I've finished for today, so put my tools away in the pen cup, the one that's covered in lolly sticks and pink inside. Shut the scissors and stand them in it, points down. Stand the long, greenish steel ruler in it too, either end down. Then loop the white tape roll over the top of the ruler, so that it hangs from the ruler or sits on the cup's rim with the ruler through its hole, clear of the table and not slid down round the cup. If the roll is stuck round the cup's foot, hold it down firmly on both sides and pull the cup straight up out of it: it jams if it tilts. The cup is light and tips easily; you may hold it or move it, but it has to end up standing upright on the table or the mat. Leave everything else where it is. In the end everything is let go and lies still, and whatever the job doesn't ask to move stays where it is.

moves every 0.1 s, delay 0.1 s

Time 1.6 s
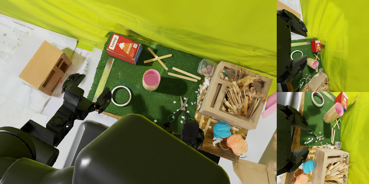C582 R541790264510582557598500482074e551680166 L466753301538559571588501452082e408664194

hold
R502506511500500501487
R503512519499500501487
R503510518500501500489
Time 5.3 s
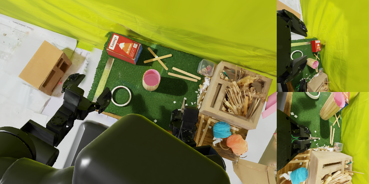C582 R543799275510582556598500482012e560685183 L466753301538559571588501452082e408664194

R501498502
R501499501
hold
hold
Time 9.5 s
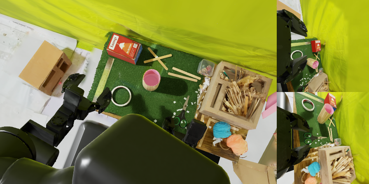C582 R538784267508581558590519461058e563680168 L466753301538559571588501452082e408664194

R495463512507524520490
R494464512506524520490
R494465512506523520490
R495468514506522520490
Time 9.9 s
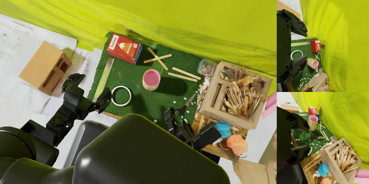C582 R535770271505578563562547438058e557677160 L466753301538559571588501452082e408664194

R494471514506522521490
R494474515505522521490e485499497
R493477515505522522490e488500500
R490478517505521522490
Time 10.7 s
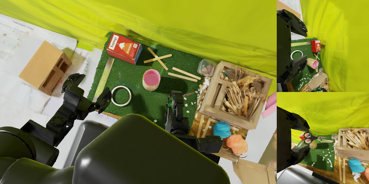C582 R527752283499570571477569431058e540676159 L466753301538559571588501452082e408664194

R488484521504519523490
R492488520503520523490
R492490519503520524490e502508514
R489489522503519523490e508510516
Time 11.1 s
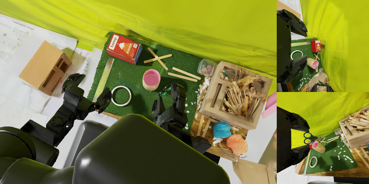C582 R522747291496566575436556447058e533677163 L466753301538559571588501452082e408664194

R487488523503518523490
R487489523503517524490
R489490523503517524490e508509517
R491491522502516522490e510508517
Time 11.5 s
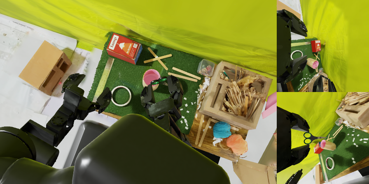C582 R516744299493562578409528469058e535680169 L466753301538559571588501452082e408664194

R492491520502514520490
R494494515501510515490
R498497511501508511490e501503508
R501498507501505506490
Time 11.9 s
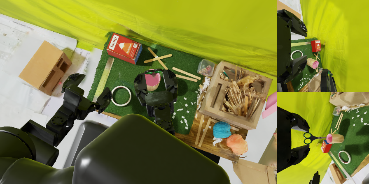C582 R511741305491558581401503487058e536682173 L466753301538559571588501452082e408664194

R503500503
R503500501
R502500501
R502500501
R502500501
R502499501
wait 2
R501515501
R500530501
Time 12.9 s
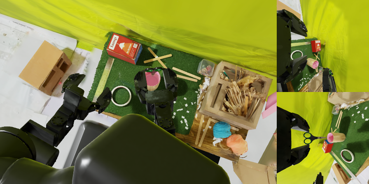C582 R512741307491557582401499490058e537683175 L466753301538559571588501452082e408664194

R500531498
R500530498
R501532500
R501534499
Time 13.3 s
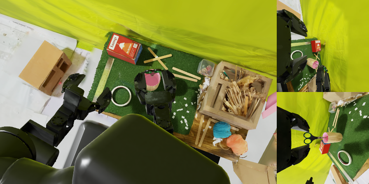C582 R512753307491556582401499490058e538684178 L466753301538559571588501452082e408664194

R501529499
R500523499
R499519499
R498515499
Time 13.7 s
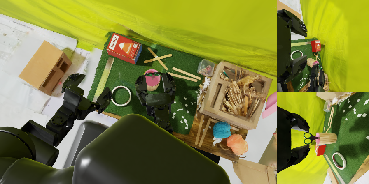C582 R513763307492557582400500490058e540685182 L466753301538559571588501452082e408664194

R498510500
R498509499
R498508499
R498509499
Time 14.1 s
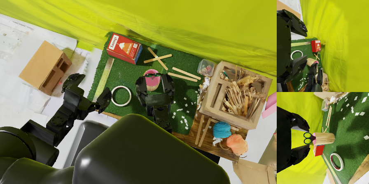C582 R513767307492557582400500490058e540685184 L466753301538559571588501452082e408664194

R498508499
R498508499
R498507499
R498504500
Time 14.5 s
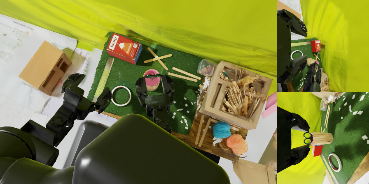C582 R512770307492557582400500490058e541686186 L466753301538559571588501452082e408664194

R498501500
hold
hold
hold
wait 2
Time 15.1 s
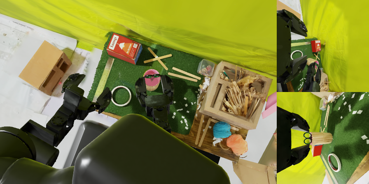C582 R512771307491557582401500490058e541686187 L466753301538559571588501452082e408664194

hold
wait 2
R500500500500500499514 L500500500500500500467
R500500500500500499510 L500500500500500500467
R500501500500500500508 L500500500500500500471
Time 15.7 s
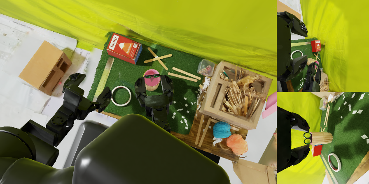C582 R512771307492557582401500490061e541686187 L466753301538559571588501452073e408664194

L500500500500500500484
hold
hold
hold
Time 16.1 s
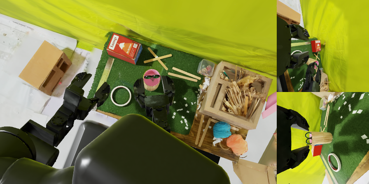C582 R512771307492557582401500490067e541686186 L466753301538559571588501452050e408664194

hold
R501497494
R502493489
R505489478 L496512497494497502500e491501509
R507485471e493491463 L493524493488494504500e492505513
R521485467500503500500e492487458 L494537492485493506500
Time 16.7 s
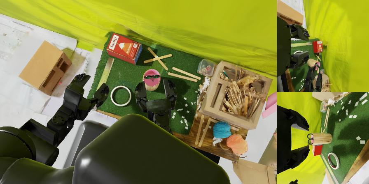C582 R513768301491557582401500489067e543685180 L463757300534564568589500455050e407665196

R536486468499507501500 L494546492484492506500
R547487469499507500500 L495552495487493505500
R546486471500506500500 L497553499491494503500e512521527
R546487471500506499500e498483468 L499552500495496502500e508519530
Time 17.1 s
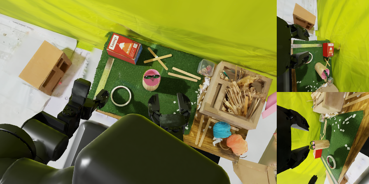C582 R527762289497557582400500496067e543679165 L460776297522579557594500465050e412672202

R546487471500507499500e492482470 L499548502497499501500
R548487470500508500500 L501537501
R548487470500507500500 L501526502
R548488470500506499500 L502513502e499504514
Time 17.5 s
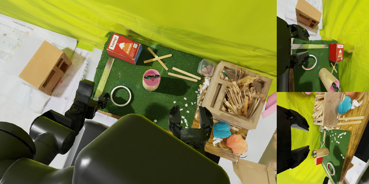C582 R545757278504557582400500505067e543673153 L459793297519582554594499467050e416678212

R547488470500506499500e490481479 L501505501e493501511
R545488471500506499500e484483483
R543489473500507499500
R533492479500505500500
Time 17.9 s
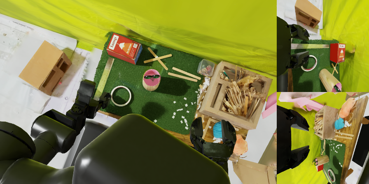C582 R563753267511557581401500513067e540666146 L460796297520582554594499467050e415679215

R525494484499504500500
R514496492 Le494499506
R505498497 Le494499506
hold
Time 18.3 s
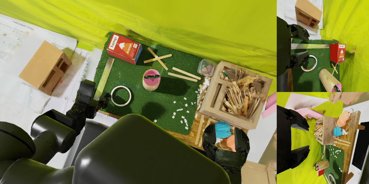C582 R571751262514558580401500517067e537664144 L460796297519582554594499467050e414678216

hold
hold
hold
hold
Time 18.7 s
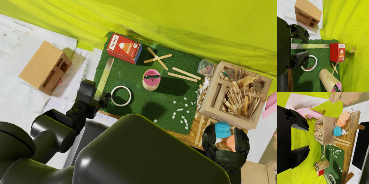C582 R571751262514558580402500517067e537664144 L460796297520582554594499467050e414678216

hold
hold
hold
L500502499500500501486
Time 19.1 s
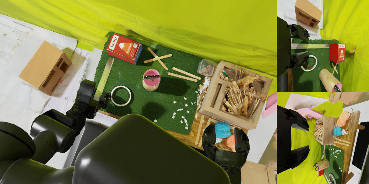C582 R571750261514558580402500517067e537663143 L460796297520582554594499467050e414678216

L500505498500499501486
L501506498500500500489
L501507498
L501507499
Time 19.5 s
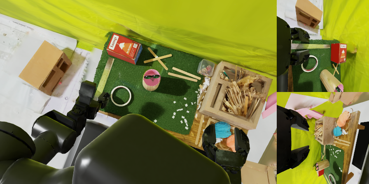C582 R571750261514558580402500518067e537663143 L459798297519582554594500467037e414679217

L501506498e498501507
L502503499e496500508
L500502500
L501502500
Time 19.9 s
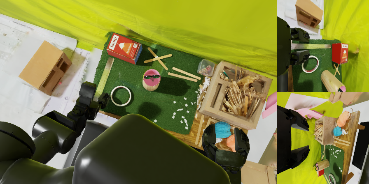C582 R571750261514558580402500518067e537663143 L459799296519582554594500467037e414679219

L501502500
L501502499
L501502498
L500500500
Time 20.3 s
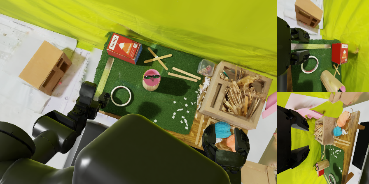C582 R571750261514558580402500518067e537663143 L460800297519582555594500467037e414680219

hold
hold
hold
hold
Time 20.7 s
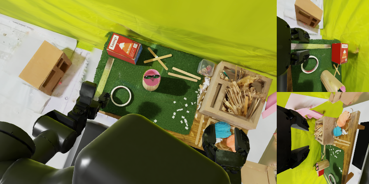C582 R571750261514558580402500518067e537663143 L460800297519582554594500467037e414680219

L500500500500500500475
L500500500500500500475
L500501499500500500480
L499502498500500500488
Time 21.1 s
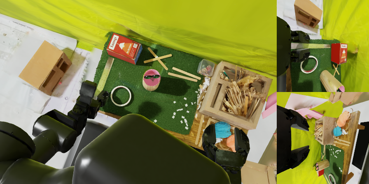C582 R571750261514558580402500518067e537663143 L460799298519581555594500467024e414680220

L499502498500500500488
L499502497500500500488
L499502497
L499502497
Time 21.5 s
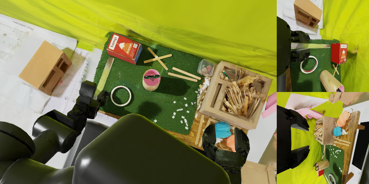C582 R571750261514558580402500518067e537663143 L460799298520581555594500467024e414679219

L499502497
L499502497
L499502497
L499502497
L499502497
L499502497
L499493497
L499485496
L498468496503505504490
L497456496505509507490
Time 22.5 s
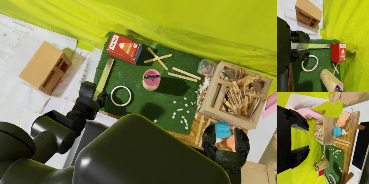C582 R571750261514558580402500518067e537663143 L459795296519581555594501466024e411677218

L500450495508517514490
L501448495510523519490
L504446496510525521490
L503447497509524521490
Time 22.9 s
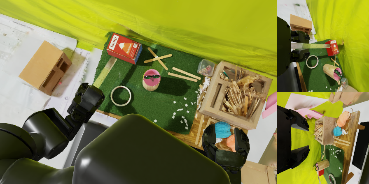C582 R571750261514558580402500518067e537663143 L458776295515579560580526446024e398669218

L507449498508524521490
L507451499508523522490
L512453502509523522490
L516456503508523522490
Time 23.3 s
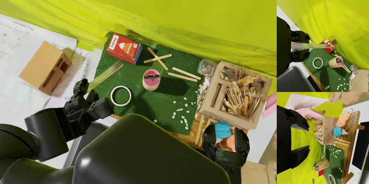C582 R571750261514558580402500518067e537663143 L458756294509576564544555429024e390664228

L522461505507523522490
L526464507507524522490
L528466506509526519490
L521481505505513515490e528523478
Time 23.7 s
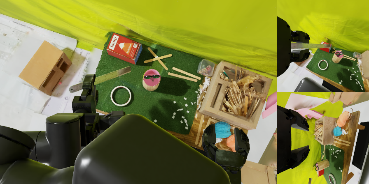C582 R571750261514558580402500518067e537663143 L464742296507572569502569427024e394668243

L524479501505516522490e535528478
L536471500507522530490e538529478
L548462499509529537490e538527480
L558459499510535545490e541526485
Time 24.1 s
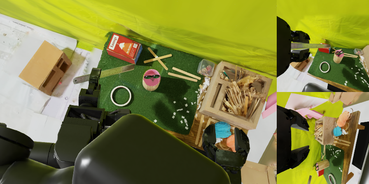C582 R571750261514558580402500518067e537663143 L468741301507571570487570430024e399673242

L560461497511538554490e542525493
L557466499513537561490e546525502
L550471506515534565490e548523511
L542475514516529562490e549520519
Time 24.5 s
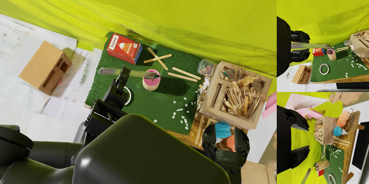C582 R571750261514558580402500518067e537663143 L489733301511570571442562447024e408678241

L540477521514524553490e547516523
L540480522510520540490e543511523
L541484518506517530490
L530489512503512519490
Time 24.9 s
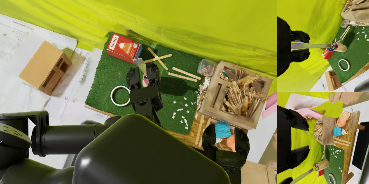C582 R571750261514558580402500518067e537663143 L504727306493560580403515479024e424684248

L522492508501509512490
L511497503501504507490e511503495
L505498501e505503489
L500501498
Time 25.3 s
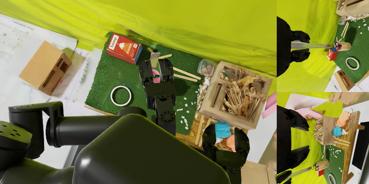C582 R571750261514558580402500518067e537663143 L512724309491557582401500489024e431684252

hold
hold
hold
hold
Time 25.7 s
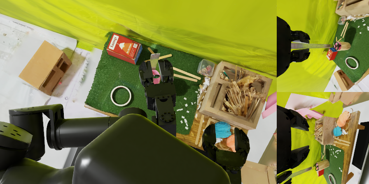C582 R571750261514558580402500518067e537663143 L511724308491557582401500489024e432685250

hold
L500515498
L500529496502501500490
L499538494
L499539494501500501490e508504479
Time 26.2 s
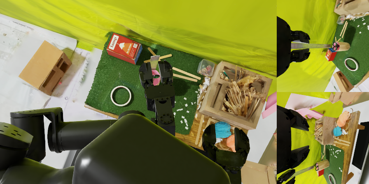C582 R571750261514558580402500518067e537663143 L512731308492555583401501490024e433685248

L500527496e508503482
L498528496501499501490
L499531499503500500490
L498531497
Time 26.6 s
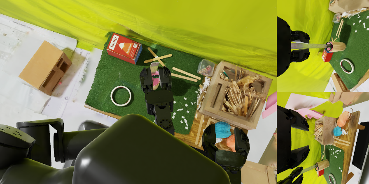C582 R571750261514558580402500518067e537663143 L512744307492553584401501490024e436687242

L499527496501500501490
L501522497
L500520497501500500490
L500515498
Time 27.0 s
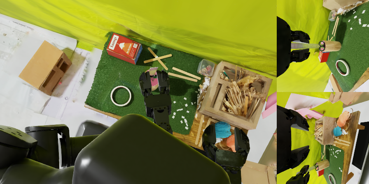C582 R571750261514558580402500518067e537663143 L512754306491551585401500490024e441687240

L499512499501500501490e509500506
L500509500e508500508
L502507501
L502506500501500499490
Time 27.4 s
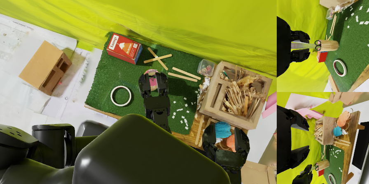C582 R571750261514558580402500518067e537663143 L511759306491551586401500489024e444687240

L501507499
L501507499
L500506500501500500490
L499504500e504499506
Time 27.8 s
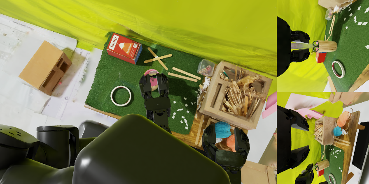C582 R571750261514558580402500518067e537663143 L512761306491550586401500489024e447687240

Le502500507
L502499502
hold
hold
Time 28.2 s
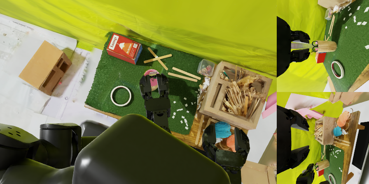C582 R571750261514558580402500518067e537663143 L512762305491549586401501489024e448687241

hold
L499500501500500501516
L500500500500500500516
L500500500500501500513
L500500499500501500506
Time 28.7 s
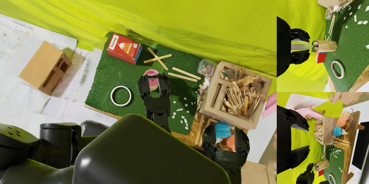C582 R571750261514558580402500518067e537663143 L512762306491549587401500489035e448687241

hold
hold
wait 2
L501498494
L502495488
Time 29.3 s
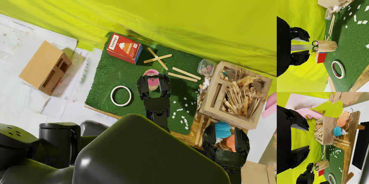C582 R571750261514558580402500518067e537663143 L512762305491549587401500490039e447687241

L502493478500500499500
L502491473
L498491472498495489500
L495491475497491478500
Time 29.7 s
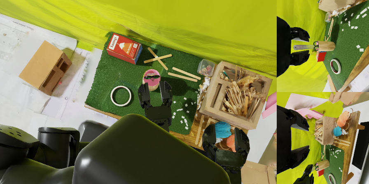C582 R571750261514558580402500518067e537663143 L512758297492550586401504488039e446687238

L490496483496489473500
L488499490495488472500e486499489
L486499495494486473500e488499491
L490498496494486473500
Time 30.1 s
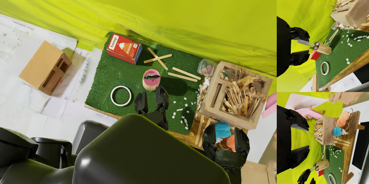C582 R571750261514558580402500518067e537663143 L510756291499557582412539472039e440687231

L489499495493485473500
L487499495493484473500
L487498495492484474500
L487498495491484474500
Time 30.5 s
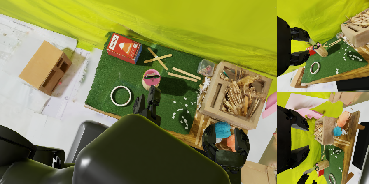C582 R571750261514558580402500518067e537663143 L506755290506563577442565451039e435686226

L487498496491483475500
L487499496490482475500
L487499496489481476500
L486499496489481476500e482488468
